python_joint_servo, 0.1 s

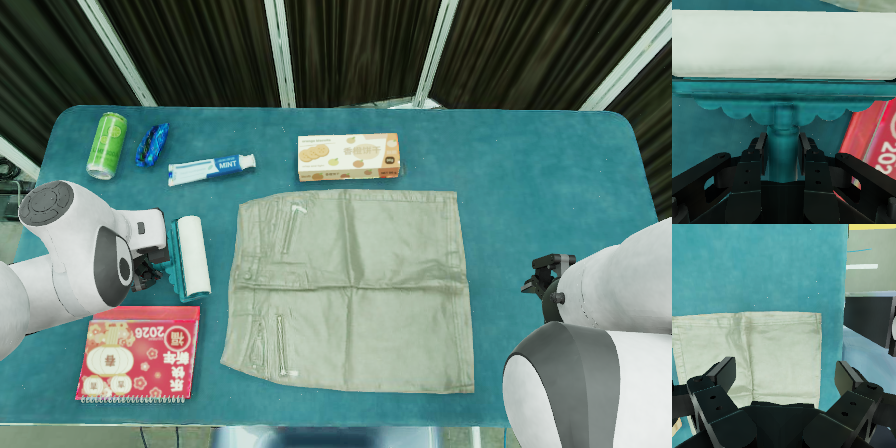R joints -1 -41 0 -153 -1 113 45, 333 -260 322, 1 -1 -100, -100 3 -1, 85. L joints 9 14 4 -144 -7 159 47, 454 361 55, 2 -2 -100, -95 -30 -1, 26. Camera 242 -4 885, 36 1 -93, 5 -100 1
right.servo_j([-0.019, -0.718, 0.001, -2.670, -0.013, 1.966, 0.793])
right.gripper.move(0.085)
left.servo_j([0.163, 0.250, 0.073, -2.515, -0.121, 2.780, 0.826])
left.gripper.move(0.026)

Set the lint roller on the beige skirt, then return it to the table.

left.servo_j([0.133, 0.209, 0.097, -2.544, -0.079, 2.753, 0.772])
left.gripper.move(0.000)
